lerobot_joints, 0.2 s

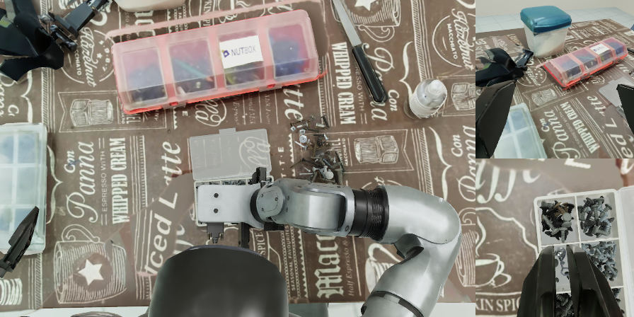R joints -73 -40 59 -33 58 71 16, 175 17 34, -5 48 -87, 100 4 -3, 8. L joints 8 45 98 -45 -35 85 -83, 153 282 228, 90 -36 -26, -36 -93 4, 82. Camera 112 -1 923, 16 1 -99, 8 -100 0
{"right_j1.pos": -72.8, "right_j2.pos": -40.4, "right_j3.pos": 59.0, "right_j4.pos": -33.1, "right_j5.pos": 58.3, "right_j6.pos": 70.6, "right_j7.pos": 16.0, "right_grip.pos": 10, "left_j1.pos": 7.7, "left_j2.pos": 44.9, "left_j3.pos": 97.9, "left_j4.pos": -44.7, "left_j5.pos": -35.4, "left_j6.pos": 85.0, "left_j7.pos": -83.3, "left_grip.pos": 100}

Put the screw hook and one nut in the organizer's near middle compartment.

{"right_j1.pos": -73.0, "right_j2.pos": -40.7, "right_j3.pos": 59.2, "right_j4.pos": -32.9, "right_j5.pos": 57.3, "right_j6.pos": 69.8, "right_j7.pos": 16.3, "right_grip.pos": 0, "left_j1.pos": 7.7, "left_j2.pos": 44.9, "left_j3.pos": 97.9, "left_j4.pos": -44.7, "left_j5.pos": -35.4, "left_j6.pos": 85.0, "left_j7.pos": -83.3, "left_grip.pos": 100}
